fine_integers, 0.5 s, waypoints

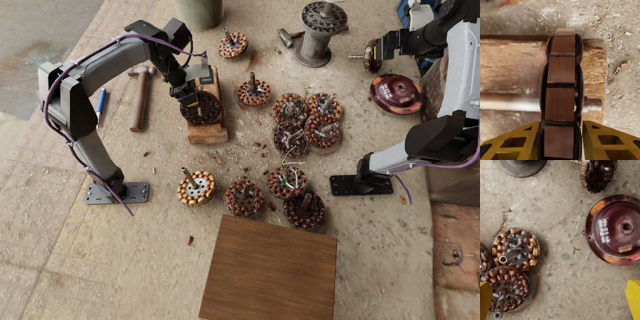R 273 -442 304, 48 0 -88, 1 -100 0, 93. L 250 134 164, -10 -40 -91, -98 -10 15, 25. Camera -283 12 844, 42 -2 -91, -4 -100 0
27304,-44243,30350,-30420,-98,-7761,9300,24995,13411,16441,20749,-18114,2711,2473

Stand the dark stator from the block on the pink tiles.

27303,-44242,30352,-30420,-98,-7761,9300,25566,11609,19559,19916,-17854,4361,0
